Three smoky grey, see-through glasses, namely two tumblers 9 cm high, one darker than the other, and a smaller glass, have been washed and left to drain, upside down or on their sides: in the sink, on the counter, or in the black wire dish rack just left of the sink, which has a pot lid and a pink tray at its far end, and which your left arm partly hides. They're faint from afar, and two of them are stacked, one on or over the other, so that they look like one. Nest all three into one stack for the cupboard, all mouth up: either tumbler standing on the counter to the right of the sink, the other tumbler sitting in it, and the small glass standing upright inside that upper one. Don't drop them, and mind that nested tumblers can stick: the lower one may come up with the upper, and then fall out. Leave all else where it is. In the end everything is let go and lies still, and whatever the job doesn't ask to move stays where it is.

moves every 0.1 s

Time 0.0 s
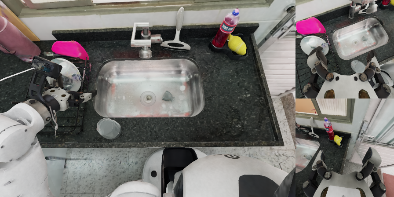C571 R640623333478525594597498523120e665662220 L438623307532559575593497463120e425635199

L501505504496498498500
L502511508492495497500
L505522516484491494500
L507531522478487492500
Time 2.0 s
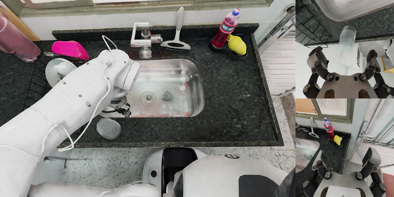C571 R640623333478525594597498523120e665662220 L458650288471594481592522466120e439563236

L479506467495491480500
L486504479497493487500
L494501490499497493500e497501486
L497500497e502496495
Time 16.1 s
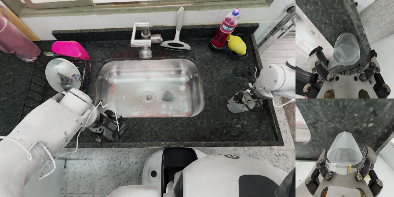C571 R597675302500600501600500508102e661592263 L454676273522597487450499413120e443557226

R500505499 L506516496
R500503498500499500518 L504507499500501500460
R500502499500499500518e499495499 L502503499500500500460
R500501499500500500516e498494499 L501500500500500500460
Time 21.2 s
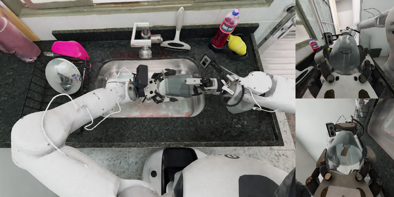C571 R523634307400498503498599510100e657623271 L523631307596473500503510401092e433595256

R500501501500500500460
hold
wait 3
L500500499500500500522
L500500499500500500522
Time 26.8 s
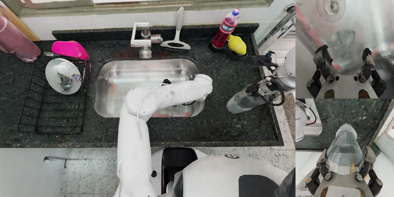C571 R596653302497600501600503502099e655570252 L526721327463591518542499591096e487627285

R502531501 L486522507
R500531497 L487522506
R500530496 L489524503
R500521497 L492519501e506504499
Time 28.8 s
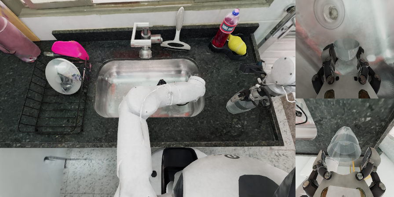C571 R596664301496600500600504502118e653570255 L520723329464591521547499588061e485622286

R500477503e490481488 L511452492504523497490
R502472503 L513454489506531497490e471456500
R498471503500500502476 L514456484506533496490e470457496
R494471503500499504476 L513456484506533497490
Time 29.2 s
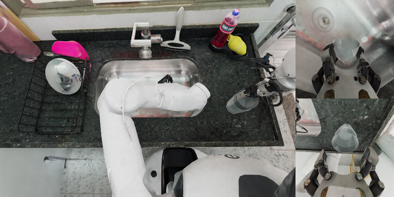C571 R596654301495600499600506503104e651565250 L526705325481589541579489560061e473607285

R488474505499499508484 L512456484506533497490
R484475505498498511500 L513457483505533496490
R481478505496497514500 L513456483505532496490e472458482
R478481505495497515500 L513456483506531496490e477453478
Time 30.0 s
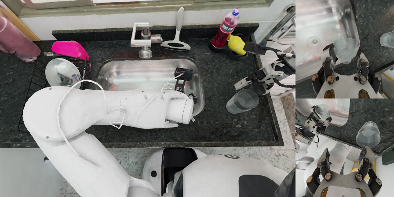C571 R580637304458589483590544507095e654569254 L539671313537580546591477467061e451578266

R478483505495497517500 L510456486507531497490
R478482505495497517500 L510455487507531497490
R478482505494497516500 L510456487507531497490
R477483505494496516500 L511456489507531496490e480503480
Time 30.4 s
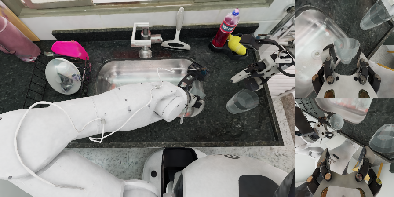C571 R572630305439575474576564507095e654574258 L544654305559575529564478427061e444571255

R477484505495496516500 L511456490506530496490e483509488
R477483504495497516500 L512456490506529495490
R478490501496498512500 L509468494505521496490
R478498499497498509500 L505478498504513498490
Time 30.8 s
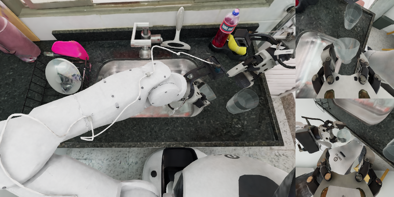C571 R563624306427560467562578505095e653579263 L549640301570570511533481407060e440573252

R481505496498498504500 L502490500502506499490
R484508495 L501496501
R489506495e500507504
R493504496e502507503
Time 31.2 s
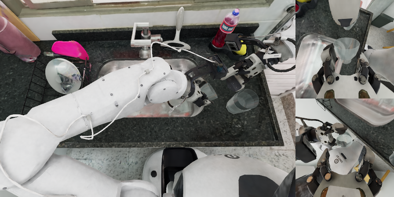C571 R558627304426558465561579505095e651581266 L549638301571570509530482406060e440573252

R496502499
R498501500
hold
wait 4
R495503497
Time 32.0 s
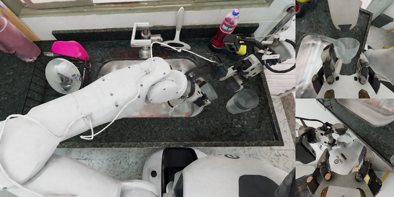C571 R557627304426558466560580505095e652582266 L549638301571570509529482406060e440573252

R491506495
R484510491500500501500
R480514489
R483512489
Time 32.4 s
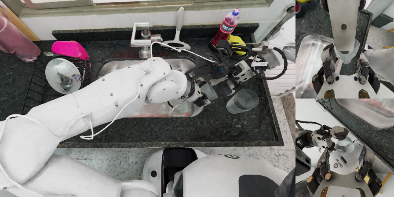C571 R551632301426558467560580504095e651583267 L549638301571570509529482406060e440573252

R488509492
R494503497500500500460
R498501498500500500460
R499499499500500500460
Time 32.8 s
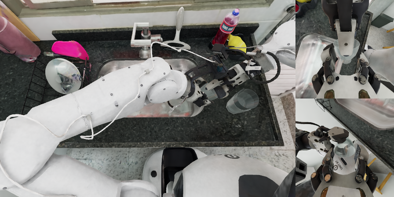C571 R549633300426558466560580504066e650583268 L549638301571570509529482406060e440573252

R499499499500500500460
R500499499500500500460
R500499499500500500460
hold
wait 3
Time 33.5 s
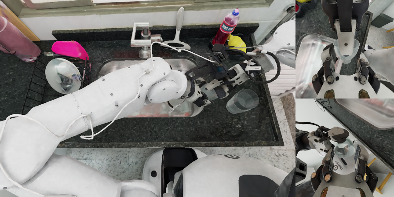C571 R549633300426558467560580504066e650583268 L549638300571570509529482406060e440573252

L500499500500500500522
L500500500500500500522
L500500500500500500519
hold
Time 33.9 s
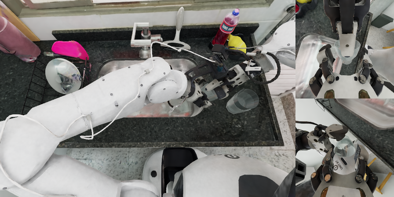C571 R549633299426558466560580504066e650583268 L549638301571569509529482406080e439573251

hold
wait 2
R506496503 L488499497
R512491505 L476498494
R529495507504500491490 L470498493
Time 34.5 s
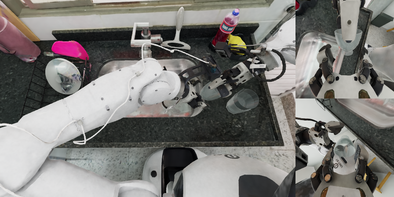C571 R553631300427560466562578506066e651581266 L543638299571570509529482406080e436575248

R543502505508500481490 L471498492
R550506503511500475490 L483498495
R552509500513499472490e504479479 L495498498e493509496
R552511498513498470490e502480479 Le497506501
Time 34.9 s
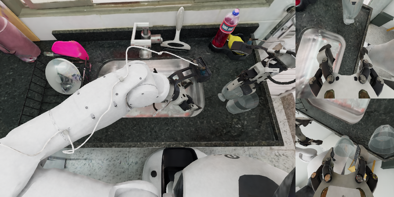C571 R573635302455586478585549517066e652573259 L537637298571570509529482406080e431579242

R551510497513498471490
R550510498512499471490
R550511498512499471490
R537508498509499479490
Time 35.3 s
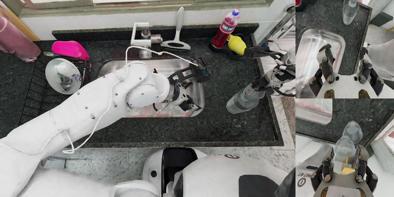C571 R593639302492599494597509524066e651565251 L537637297571570509529482406080e430580242

R524505497505499487490
R512503499502500493490
R504502499e494493496
Re495495497
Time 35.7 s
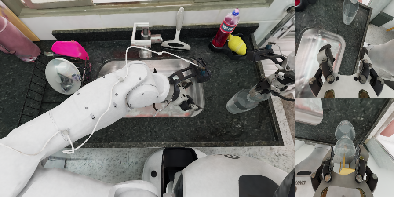C571 R597640301501600497597500525066e649562249 L537637297571569509529482406080e430580242

hold
hold
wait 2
R499507502
R498512503
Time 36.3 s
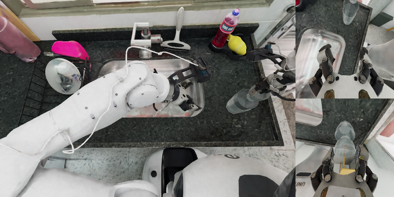C571 R597642302501600498597500525066e648562249 L537637297571570509529482406080e430580242

R498524501
R499532500
R500535498e499508512
R501533498
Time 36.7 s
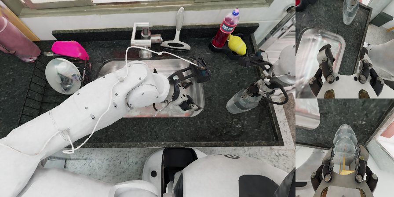C571 R596653303501600498597500525066e648565253 L537637297571570509529482406080e430580242

R501524497
R501516497
R500507499499500500514
R501503500499500500507
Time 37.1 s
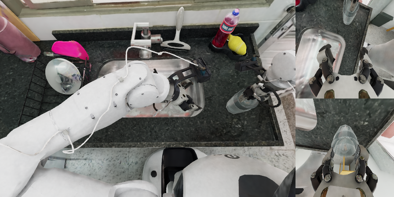C571 R596658302501600497597500525069e648566255 L537637297571570509529482406080e430580242

R500501500500500500505
hold
hold
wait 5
R500495500
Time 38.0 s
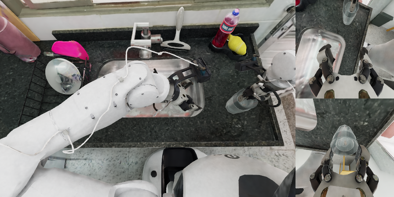C571 R596658302501600497597500525072e648566255 L537637297571570509529482406080e430580242

R500489500
R504476501
R507466502
R517465503
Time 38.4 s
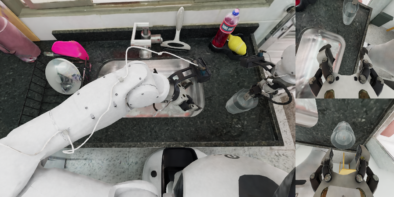C571 R599649302501600496597500526072e649564251 L537637297571570509529482406080e430580242

R526468503
R523478502
R515485502
R507493501e496493493
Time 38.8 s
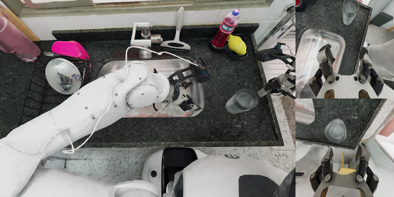C571 R606642302501600496597500525072e652562245 L537637297571570509529482406080e430580242

R503497502e495494496
R501499501
hold
hold
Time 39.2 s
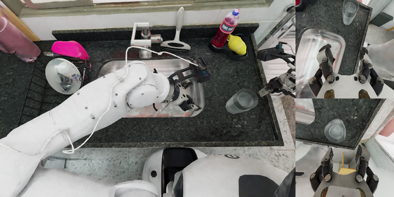C571 R606641302501600497597500525072e651561245 L537637297571570509529482406080e430580242

hold
hold
hold
hold
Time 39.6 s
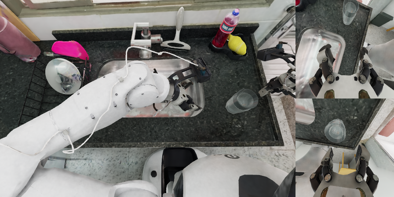C571 R606641302501600497597500525072e651561244 L537637297571570509529482406080e430580242

hold
hold
hold
hold
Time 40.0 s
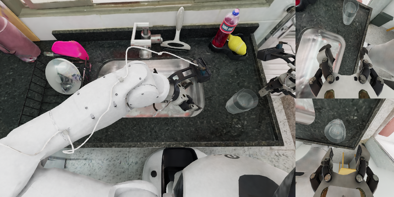C571 R606641302501600497597500525072e651561244 L537637297571570509529482406081e430580242

hold
hold
hold
hold
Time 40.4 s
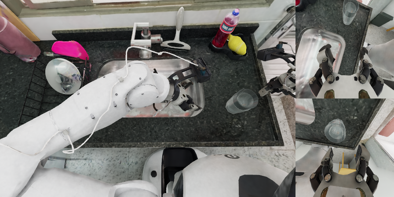C571 R606641302501600497597500525072e651561244 L537637297571570509529482406081e430580242

done
